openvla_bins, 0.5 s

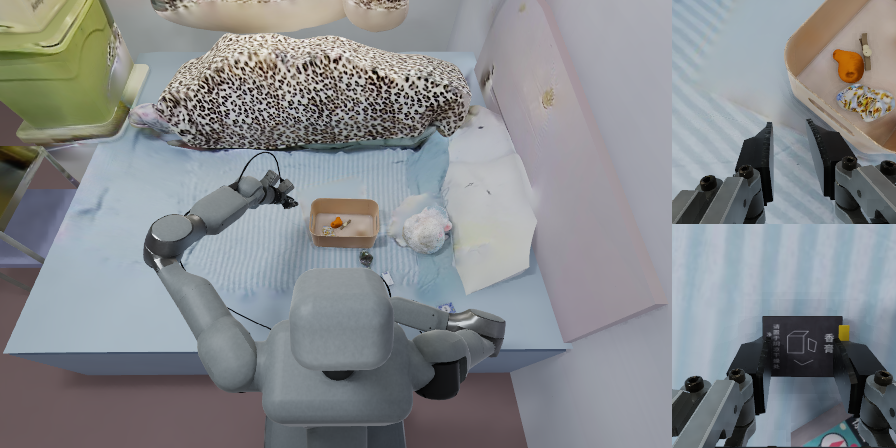R 73 297 1416, -5 23 97, 99 -13 8, 36. L -167 -87 1441, 39 9 92, 70 62 -36, 22. Camera 1383, 1 -51 -86

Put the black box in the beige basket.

130 90 95 127 126 126 77 128 128 128 128 128 128 58
